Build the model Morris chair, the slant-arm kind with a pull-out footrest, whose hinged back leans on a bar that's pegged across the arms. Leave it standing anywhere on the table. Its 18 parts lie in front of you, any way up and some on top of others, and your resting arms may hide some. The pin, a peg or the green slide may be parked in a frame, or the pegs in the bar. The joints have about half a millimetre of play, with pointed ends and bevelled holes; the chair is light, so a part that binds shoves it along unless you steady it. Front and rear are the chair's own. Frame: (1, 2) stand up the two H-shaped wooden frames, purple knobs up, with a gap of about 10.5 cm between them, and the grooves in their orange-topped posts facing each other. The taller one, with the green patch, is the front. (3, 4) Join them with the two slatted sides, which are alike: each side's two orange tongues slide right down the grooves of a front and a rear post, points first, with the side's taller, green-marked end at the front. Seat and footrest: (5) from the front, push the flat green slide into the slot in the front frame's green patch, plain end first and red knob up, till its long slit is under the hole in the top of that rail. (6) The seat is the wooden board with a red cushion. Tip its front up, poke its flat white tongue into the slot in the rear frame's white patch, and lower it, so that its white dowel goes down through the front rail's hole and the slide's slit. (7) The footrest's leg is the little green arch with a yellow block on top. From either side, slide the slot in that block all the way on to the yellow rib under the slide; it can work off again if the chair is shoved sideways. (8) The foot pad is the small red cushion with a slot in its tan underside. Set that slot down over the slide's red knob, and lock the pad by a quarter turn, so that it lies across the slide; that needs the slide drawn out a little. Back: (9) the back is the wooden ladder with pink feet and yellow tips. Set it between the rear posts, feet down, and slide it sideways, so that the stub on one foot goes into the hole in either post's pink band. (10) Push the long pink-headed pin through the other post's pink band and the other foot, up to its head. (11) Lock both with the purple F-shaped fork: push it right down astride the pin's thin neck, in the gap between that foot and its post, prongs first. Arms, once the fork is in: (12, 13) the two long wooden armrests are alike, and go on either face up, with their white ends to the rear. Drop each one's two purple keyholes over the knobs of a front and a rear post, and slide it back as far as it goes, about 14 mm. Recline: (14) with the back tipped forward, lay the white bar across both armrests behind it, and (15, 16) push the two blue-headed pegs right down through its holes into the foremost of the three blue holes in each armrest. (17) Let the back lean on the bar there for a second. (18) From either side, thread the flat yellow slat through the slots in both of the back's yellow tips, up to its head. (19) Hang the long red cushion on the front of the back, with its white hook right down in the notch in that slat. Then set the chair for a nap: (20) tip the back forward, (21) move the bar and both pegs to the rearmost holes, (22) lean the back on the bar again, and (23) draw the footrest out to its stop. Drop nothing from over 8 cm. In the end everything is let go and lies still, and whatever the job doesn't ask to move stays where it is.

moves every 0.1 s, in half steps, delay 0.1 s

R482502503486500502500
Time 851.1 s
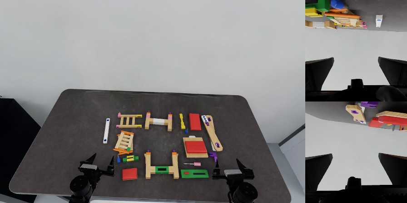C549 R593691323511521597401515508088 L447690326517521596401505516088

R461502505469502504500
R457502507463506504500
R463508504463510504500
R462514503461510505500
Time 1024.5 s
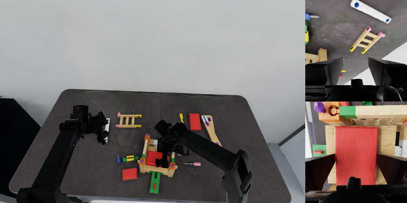C549 R512701325466592482512523597074 L449678356534580549446474580046

R505506496
R505506496
R505506496
R505506496
R505506496
R505506496
R504506498
R502504499
R502504499
hold
hold
R502504499
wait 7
R506504500500500496490
R512508497500500494490
R510506498500500494490
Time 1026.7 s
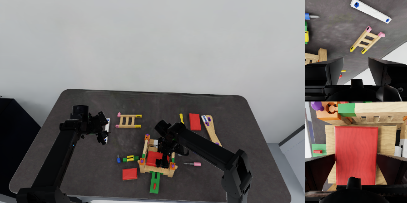C549 R512702325468593482513523596074 L449678356534580549446474580046

R506502504
R506502510499498498490
R506500510
R505500513498498501490
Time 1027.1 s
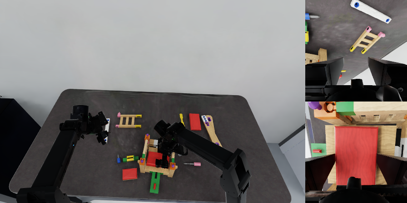C549 R513703325469593481513524596074 L449678356534580549446474580046

R503502514
R505502511
R504502509503498501490
R505504511504498500490
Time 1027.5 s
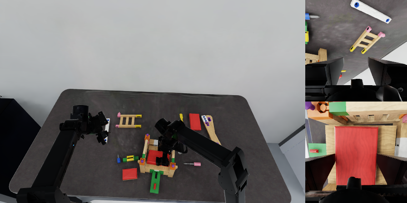C549 R513703327469593480513525596074 L449678356534580549446474580046

R505506517508498499490
R504506516507500497490
R504510509512502497490
R503512501518502497490
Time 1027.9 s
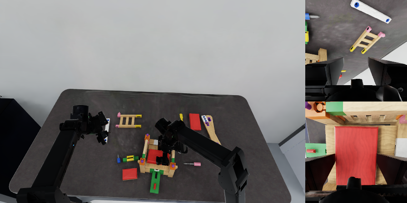C549 R513704329469593483512522597074 L449678356534580549446474580046

R502514499522502495490
R502514499522502495490
R502510499516502496490
R502510499514502497490
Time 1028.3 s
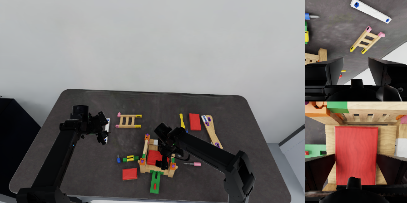C549 R513706328471595495512509599074 L449678356534580549446474580046

R502512499514502497490
R502508499512502497490
R504510498506502498490
R504516498
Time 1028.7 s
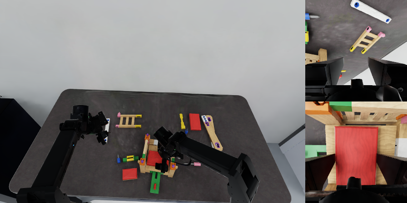C549 R513707328471596501513503599074 L449678356534580549446474580046

R500500500500500500490
hold
hold
hold
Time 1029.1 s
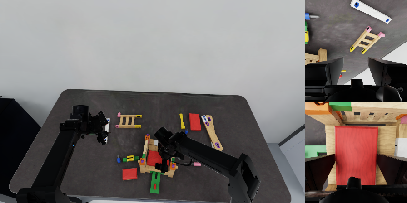C549 R513707328470595502514503599074 L449678356534580549446474580046

hold
R500502500502500499514
R500502500502500499514
R500502500500500500512
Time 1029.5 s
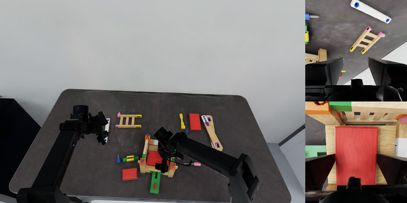C549 R513707328470596502514503599080 L449678356534580549446474580046

hold
hold
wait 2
R506486498
R511472495499498498500
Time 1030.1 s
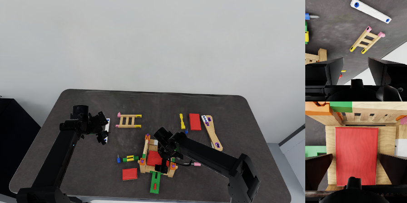C549 R513707328470596502514502599087 L449678356534580549446474580046

R511460495
R507456497
R521454515506494500500 L512516487496506495500
R538450534511492500500 L522532476494512492500
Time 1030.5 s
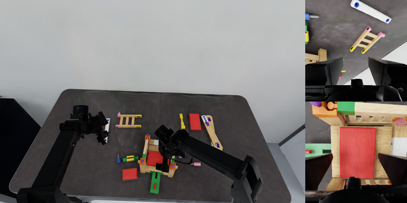C549 R514700327471596502513502599087 L449678355534580549446474580046

R547446546513490501500 L529542466494518490500
R531464528509492501500 L521526478497514493500
R533472528511490500500 L524524479499514492511
R543470536514488498500 L528532473498516490511
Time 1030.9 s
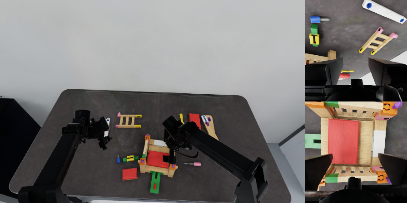C549 R521693334470595506509496600087 L452684351541580543451479585049

R552458548519486499500 L532540467495518489506
R536470535515490500500 L523524478496512491500
R540476529514488498500 L513508490500506496500
R551474535517486495500 L507502497
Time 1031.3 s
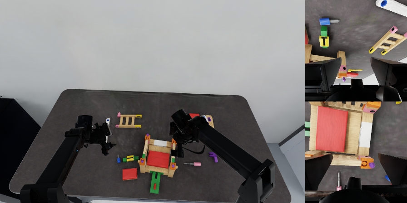C549 R528688341470595512502489599087 L456689347548579538457484589057

R562468541521484494500 L506502498
R543474530517488495500 L503502497
R548480522517488493500 L515520483497508493500
R561480523520486492500 L527536470494516490500
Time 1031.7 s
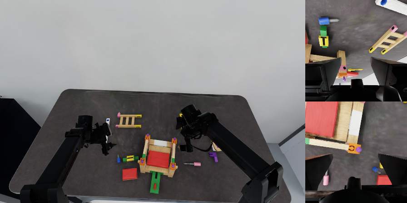C549 R537684347470594518495480598087 L457690346549579538458483589057

R576476527524484490500 L534546462493520488500
R552482522519488492500 L526528474496514491500
R551488514518488491500 L524528475496514491489
R564490508520486490500 L528536469495516489489
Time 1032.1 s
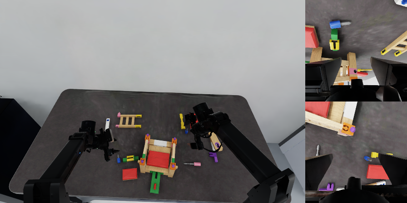C549 R549681350473593525487471595087 L461696341556577530465489593055

R578486511523486486500 L535546460493520488493
R553486513518490491500 L525528472496514491500
R552492507517488489500 L524526475498514490500
R566496503518488486500 L528536469497516488500
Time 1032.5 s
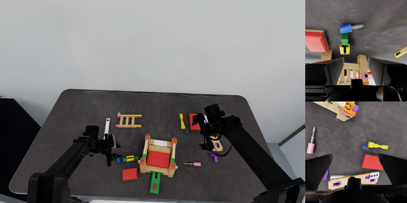C549 R560680351476592531478464591087 L465703336563575522473494596046

R574494502520488485500 L532542463495518487500
R552492505517490489500 L525528472495514489500
R540498507513490490500 L514510486500508494500
R538502508513490490500 L508502493
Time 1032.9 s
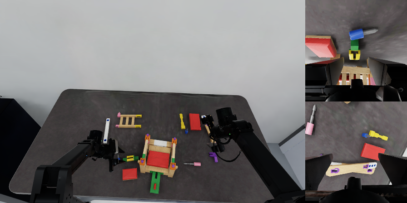C549 R571680350480591537471459586087 L469709331568571515481497598046

R536502509511492491500 L504500494
R530498509512494493500 L503500492
R523498510510494494500 L503500492
R521496509509496496500 L503500492
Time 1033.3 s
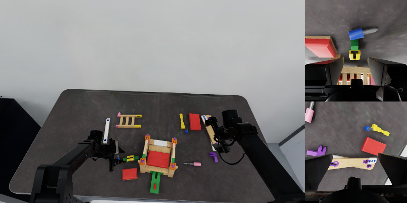C549 R577682350483590539466457584087 L469709331569571515482497598046

R516496508509496496500 L503500492
R516496507509496496500 L503500492
R516494507508496494500 L503500492
R516494508508496494500 L503502492
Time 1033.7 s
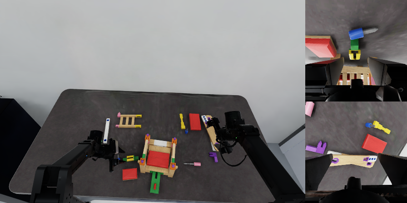C549 R580683350484590541464456582087 L469709331569571515482497598046

R512494508507498497500 L502502495
R507492508507498497500
R503490507506498498500
R503490507506498500500
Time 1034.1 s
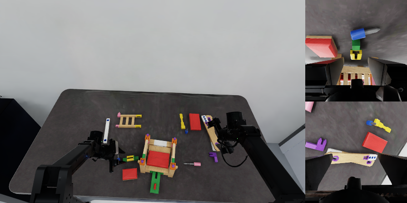C549 R581684350484590541462456581087 L470709331569571514482497598046

R502490506506500500500
R502492506
R503490507
R503490507
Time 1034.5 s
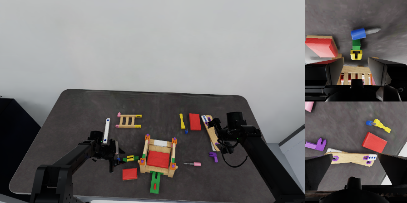C549 R581684350484589542462455581087 L470709331569571514483497598046

R503490507
R503490507
R503490507
R503490507
R502492506
R502494504
hold
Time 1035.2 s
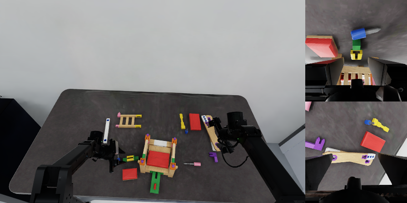C549 R582683351484589543462454580087 L470709331569571514483497598046

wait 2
L510516504498498501500
L523534508497498503500
L526538511
L522532512
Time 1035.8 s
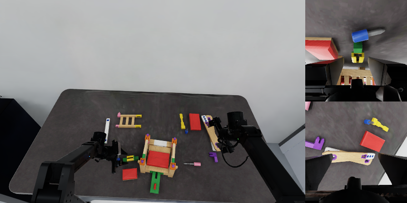C549 R582683351484589544462454580087 L473713330569571512484498599046

L511518511
L501508508
L498504505501496502460
L497504503499496503460
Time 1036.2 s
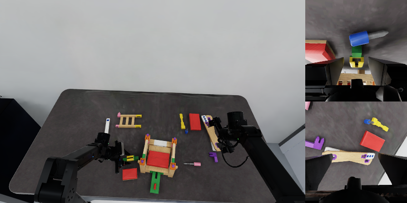C549 R582683351484589544462454580087 L475716331569571513483498599039

L497502503499498503468
L497502503501498502475
L496502502501500502475
L497502503501500502475
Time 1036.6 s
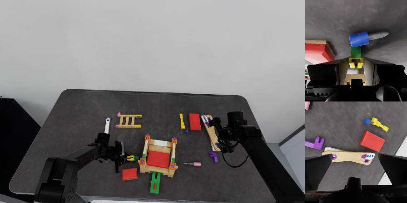C549 R582683351484589544462454580087 L475716332569571514482498598026

R471498488493500505500 L499480503
R445494477487502510500 L498460501
R428494467481504512500 L501446502502500499490
R453500474484506509500 L501464502
R456502472484508509500 L502456499
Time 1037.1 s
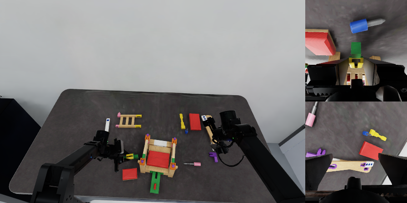C549 R572681348480590539463456582087 L475709332569571514482498598026

R445500471483508511500 L503438497
R430496466479508513500 L504422498
R453500474484506509500 L503448497499502498490
R454502471482506509500 L504452488
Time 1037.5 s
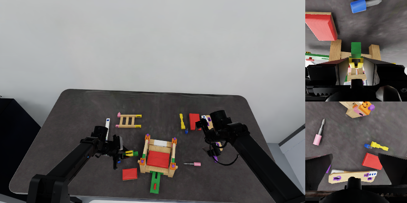C549 R561679343476592532467461586087 L476698331569571514483497598026

R441500468481506512500 L505442481498502496490
R428498462480506515500 L509426479501502493490
R452500472483506511500 L507448484
R453498474482508509500 L510456472499502492490
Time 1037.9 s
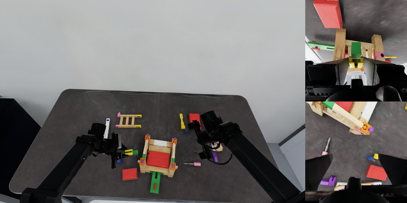C549 R551678339471592525471467590087 L476688328570570514484497599026

R441498468480508510500 L513452462498504490490
R428498460477506514500 L516440455498504486490
R454500471482506509500 L511458469498502490490
R454500473482506509494 L515466462499504487490
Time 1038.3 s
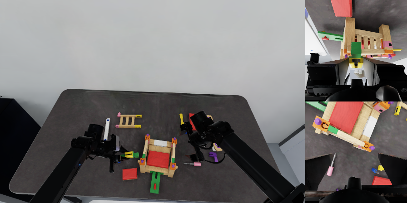C549 R540677334465592517475473593087 L478680321574566512486499599026

R441498468480506510494 L516468450498504486490
R428496462477506512500 L520464438497506482490
R454498471481506508500 L515476457497504486490
R456500471481506508460 L508488482497502493490
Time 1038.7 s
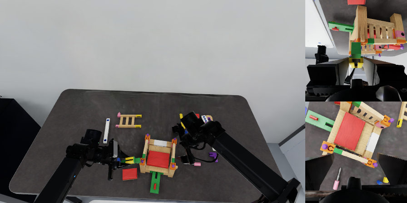C549 R528676329460591510478479595082 L481674312580560509488500599026

R443498467480506510460 L503496497
R428496462477506512466 L502496499
R450498473482506509485 L502496499
R453500474481506508495 L502496499
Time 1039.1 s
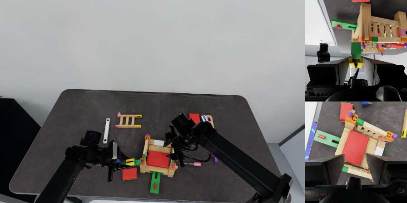C549 R518674324455589503481487597037 L481674311581559509489501599026

R443498471480508508500 L502496499
R434496464479506511500 L502496499
R452498472482504509500 L502496499
R460500477483504507500
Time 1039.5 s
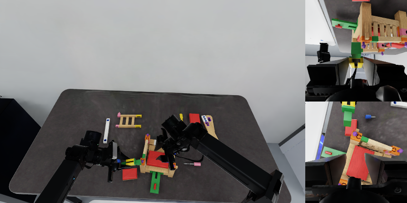C549 R507673320449586497484494598035 L481674311581558508489501599026

R464500480485506506500
R466500479485504506500
R471500482487504505500
R476502484488502503500
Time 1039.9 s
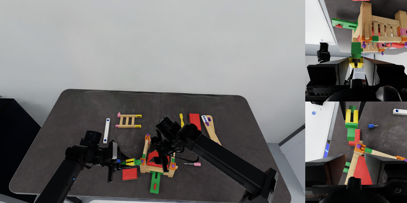C549 R501672317446584493485498599035 L481674311581558508489501599026

R480504489490502502500
R484504487490502502500
R484504487490502502500
R484504487490502502500
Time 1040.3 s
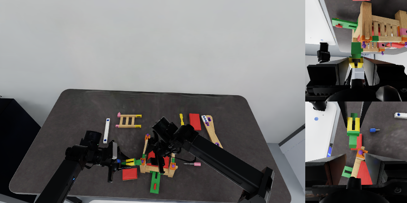C549 R497672315444583492486501599035 L481674311581558508489501599026

R484504487490502502500
R489504489491502499500
R494504492491502499500
R500508494493502499500
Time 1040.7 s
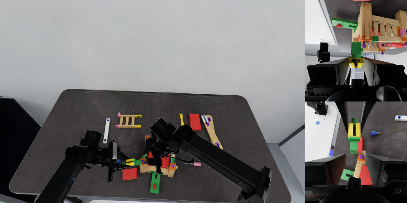C549 R495671315443582491487502599035 L481673311581558508489501599026

R501508493493500499500
R501508493493500499500
R501508493493500499500
R501508493493500499500
R501508493495500498500
R502508495495500498500
R502508495495500498500
R502508495493502499500
R502508495493502499500
R501508493495500498500
R501506493
R502506495
R502506495495500498500
R501506493495502498500
R501508493493502499500
R502508495495500498500
R502506495
